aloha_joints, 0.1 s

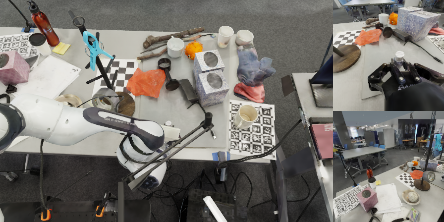R joints 24 65 -59 -132 152 115 59, 499 -374 61, 78 -21 -59, -26 -97 0, 32. Camera 109 -359 997, 45 -1 -89, -2 -100 0
[0.415, 1.131, -1.037, -2.299, 2.648, 2.011, 1.034, 0.37]

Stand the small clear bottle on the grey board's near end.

[0.410, 1.127, -1.041, -2.302, 2.644, 2.015, 1.037, 0.00]
